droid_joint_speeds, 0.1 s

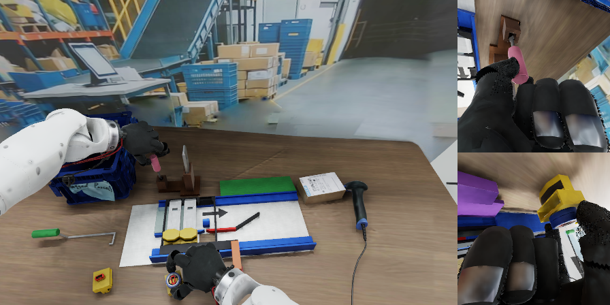R joints -93 -71 41 -92 -63 0 -6, 290 117 46, -20 79 -58, -97 -26 -2, 30, tips -16 -120 191, -12 -167 192, -19 -128 102, 4 -122 105, 16 -120 95. L joints 34 -51 -28 -55 58 -43 0, 593 196 148, -4 -17 -98, 82 -57 6, 16, tips -11 118 192, -17 152 194, -21 118 118, -1 113 120, 10 115 110. Camera 85 -14 684, 70 -1 -71, -2 -100 -1

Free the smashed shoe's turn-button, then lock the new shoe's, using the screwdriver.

[0.00, 0.00, 0.00, 0.00, 0.00, 0.00, 0.00, 0.82, 0.000, 0.000, 0.000, 0.000, 0.000, 0.000, 0.000, 0.000, 0.000, 0.000, 0.000, 0.000, 0.000, 0.000, 0.000, 0.00, -0.04, 0.04, 0.10, 0.06, 0.00, 0.13, 1.00, 0.000, 0.000, 0.000, 0.000, 0.000, 0.000, 0.000, 0.000, 0.000, 0.000, 0.000, 0.000, 0.000, 0.000, 0.000]
